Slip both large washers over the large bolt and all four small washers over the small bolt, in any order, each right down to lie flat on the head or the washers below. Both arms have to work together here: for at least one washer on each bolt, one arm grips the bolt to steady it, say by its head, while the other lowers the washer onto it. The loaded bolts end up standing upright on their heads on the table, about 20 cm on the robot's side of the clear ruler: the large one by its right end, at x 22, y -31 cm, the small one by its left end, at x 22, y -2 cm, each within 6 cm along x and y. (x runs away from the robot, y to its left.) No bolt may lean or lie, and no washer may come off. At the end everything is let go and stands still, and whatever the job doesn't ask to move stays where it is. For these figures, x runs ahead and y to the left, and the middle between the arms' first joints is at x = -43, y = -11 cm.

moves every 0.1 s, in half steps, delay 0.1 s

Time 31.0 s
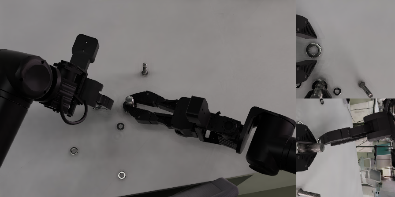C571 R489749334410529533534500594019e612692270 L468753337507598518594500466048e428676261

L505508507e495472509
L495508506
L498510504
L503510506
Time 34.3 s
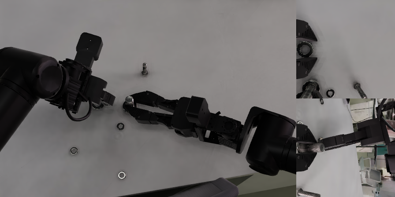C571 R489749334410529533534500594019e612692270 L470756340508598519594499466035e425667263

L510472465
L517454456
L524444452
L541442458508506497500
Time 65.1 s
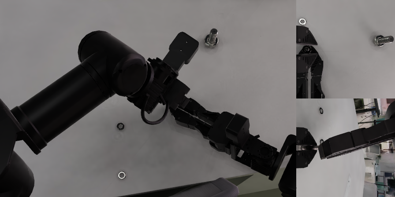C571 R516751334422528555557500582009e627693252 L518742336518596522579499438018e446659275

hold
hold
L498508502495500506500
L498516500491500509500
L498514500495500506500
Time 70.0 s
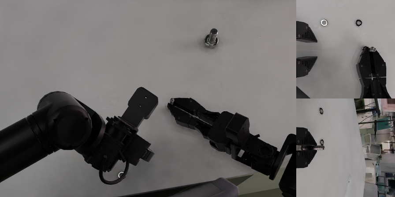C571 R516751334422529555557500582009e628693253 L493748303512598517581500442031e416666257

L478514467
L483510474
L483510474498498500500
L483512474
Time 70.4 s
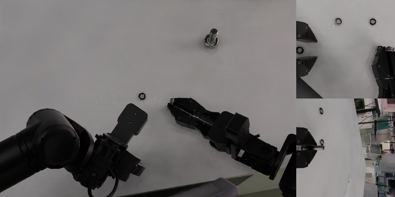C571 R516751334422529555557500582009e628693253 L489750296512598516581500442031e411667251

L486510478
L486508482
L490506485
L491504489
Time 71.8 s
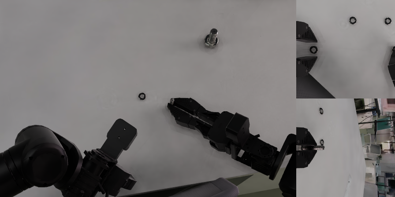C571 R516751334422529555557500582009e628693253 L485753290512598516582500442031e407668246

L504508504
L506508505
L505510507
L506508505
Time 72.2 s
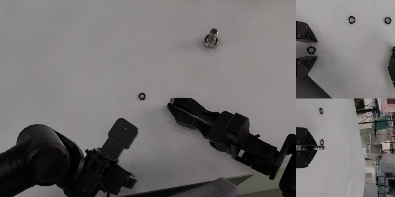C571 R516751334422529555557500582009e628693253 L486754292512598516582500442031e408668246

L504508502
L502508502
L502506500
L502504502
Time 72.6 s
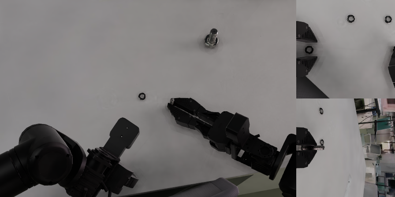C571 R516751334422529555557500582009e628693253 L486756292512598516582500442031e408669247

L502504502
L500504500
L502504500
L502504500
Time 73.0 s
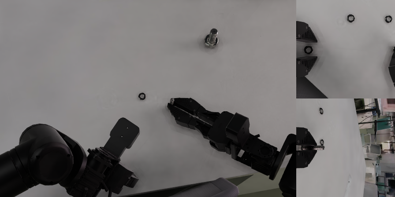C571 R516751334422529555557500582009e628693253 L486756292512598516582500442031e408669247

hold
L500504500
L500504500
L500500500
hold
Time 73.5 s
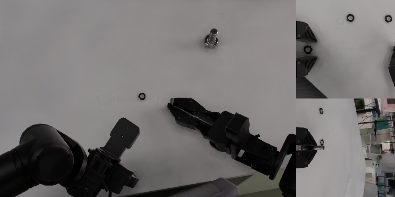C571 R516751334422529555557500582009e628693253 L486756292512598516582499442031e409670247

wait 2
L500500500500500500480
L500500500500500500480
L500500500500500500484
L500502498500500500493
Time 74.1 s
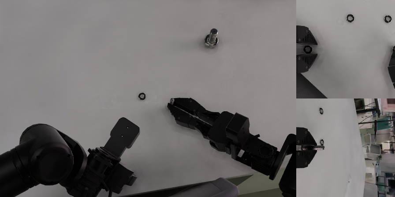C571 R516751334422529555557500582009e628693253 L486756292512598516582500442018e409669248

L500502498500500500494
L500502498500500500494
L510482515500500500504
L521462531
L534456554506502499500
L537462565509502495500
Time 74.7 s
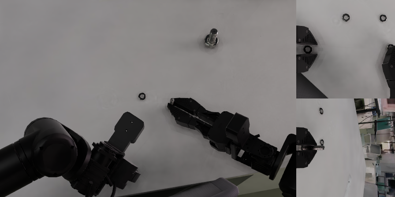C571 R516751334422529555557500582009e628693253 L490752297512598516581499442018e412668251

L536470556509502495500
L533472560511500495500
L541472561509502493500
L541470565509502493500
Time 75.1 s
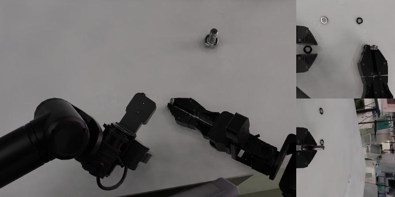C571 R516751334422529555557500582009e628693253 L498747307516596521580499441018e417667257

L539470565511502495500
L539470563511502495500
L539472559509502495500
L523478541506500497500
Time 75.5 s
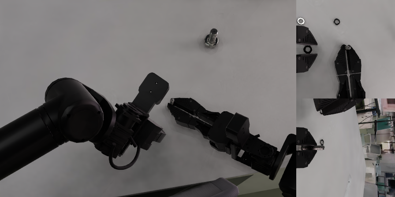C571 R516751334422529555557500582009e628693253 L506743319520594526579500439018e423666262

L518482532504500496500
L518484532504500496500
L520480533504502496500
L517482526504502496500
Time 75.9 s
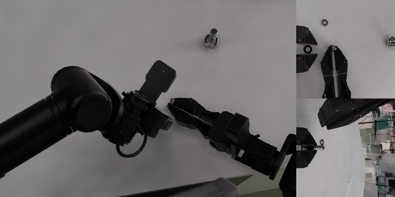C571 R516751334422529555557500582009e628693253 L510741324522594528579499439018e427665265

L513484524
L512488519504500498500
L510488517
L510488515
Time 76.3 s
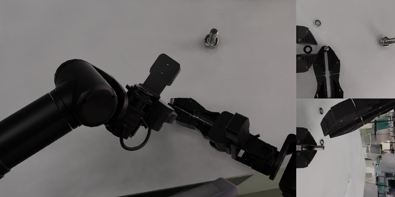C571 R516751334422529555557500582009e628693253 L512740328523593529579500438018e429664267

L510486517502500496500
L508488517
L507488513
L505490509504500498490
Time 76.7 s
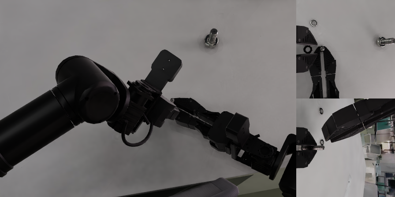C571 R516751334422529555557500582009e628693253 L513739329524593529579500438018e430664267

L503490506502500498504
L502492504
L502494502
L504494502
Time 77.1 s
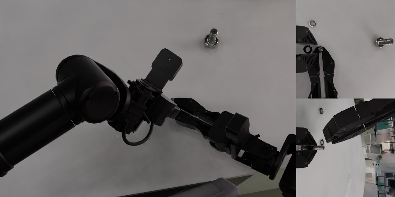C571 R516751334422529555557500582009e628693253 L513739330524592530579500438018e430664267

L502494502
L502496502
L500498500502500500490
L500500500500500500504
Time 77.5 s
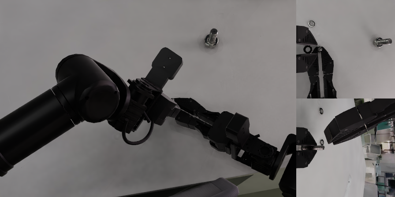C571 R516751334422529555557500582009e628693253 L513738330524592531579500438018e430663268

hold
hold
hold
hold
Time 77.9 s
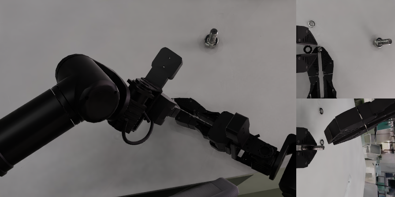C571 R516751334422529555557500582009e628693253 L513738330524592530579500438018e431664268

L507504507
L515510514
L511508511
L505510509
L505512511
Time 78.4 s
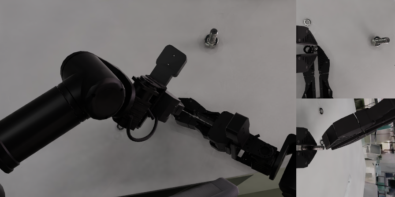C571 R516751334422529555557500582009e628693253 L516739332525592530579499438018e433664269

L503510506
L504508504
L503508506
L503508506
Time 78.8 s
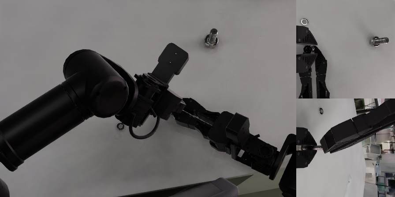C571 R516751334422529555557500582009e628693253 L517740334525592530579499438018e435664270

L501506506
L502506504
L502504504500500500490
L502504504500500500504
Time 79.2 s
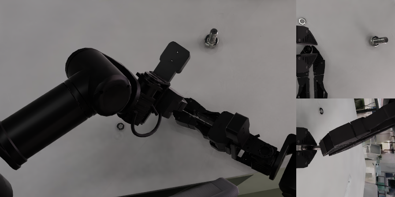C571 R516751334422529555557500582009e628693253 L517740335525592530579499438018e436664270

L502506504
L502506502
L502506500498500504500
L502506500495500506500
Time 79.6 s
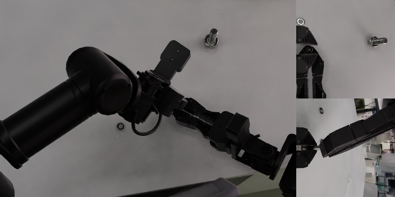C571 R516751334422529555557500582009e628693253 L517741335524592530579500438018e438663271

L502504500491500507500
L502504500489500509500
L502504500487500509500
L502502500491500505500
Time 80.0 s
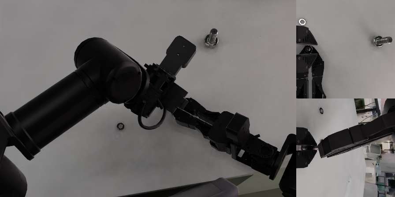C571 R516751334422529555557500582009e628693253 L517742336518596523579500438018e443661273

hold
hold
L502500498500500500490
hold
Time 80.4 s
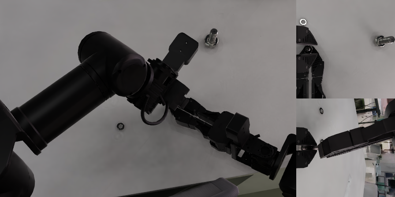C571 R516751334422529555557500582009e628693253 L517742336517596522579500438018e447660275

R500500500500500500540 L500504498496500504504
R500500500500500500540 L500508498491500507500
R500500500500500500540 L498508502493500505500
R500500500500500500539 L493508505
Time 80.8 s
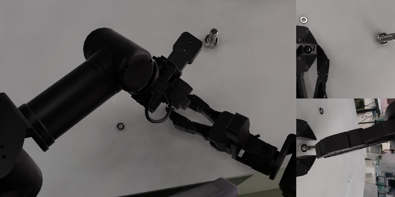C571 R516751334422529555557500582045e628693253 L519743335516597518578499438018e449659275

R500500500500500500527 L492510503
R500500500500500500516 L496510500
R500500500500500500506 L496522500
L496530500
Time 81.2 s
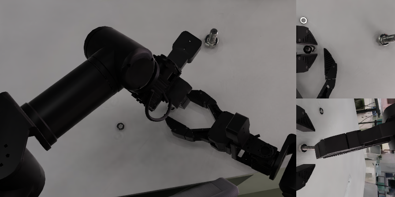C571 R516751334422529555557500582071e628693253 L518744336515597518579500438018e450659276

L496530498
L496524500
L496522500
L496520500
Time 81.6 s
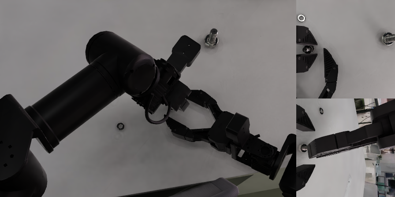C571 R516751334422529555557500582072e628693253 L518749335515597518579499438018e451661275

L498518500
L498518500
L496516500
L494514499
